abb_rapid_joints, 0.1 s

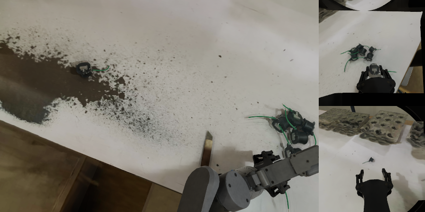R joints 3 45 32 -102 0 58 72, 465 -430 178, 73 33 -60, 39 -92 -3, 72. L joints 66 51 -52 -129 -31 26 -53, 268 296 54, 43 -55 -72, -79 -61 0, 40. Camera 113 508 758, 29 11 -95, 30 -95 -1
T_ROB_R: MoveAbsJ [2.8,44.6,32.3,-101.7,-0.4,58.0,71.6], vmax, fine, tool0;
T_ROB_R: g_MoveTo 72.4;
T_ROB_L: MoveAbsJ [65.8,50.7,-51.5,-128.9,-31.2,26.2,-53.1], vmax, fine, tool0;
T_ROB_L: g_MoveTo 39.7;

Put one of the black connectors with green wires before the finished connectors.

T_ROB_L: MoveAbsJ [65.7,51.4,-47.1,-127.9,-30.0,23.9,-50.5], vmax, fine, tool0;
T_ROB_L: g_MoveTo 21.4;
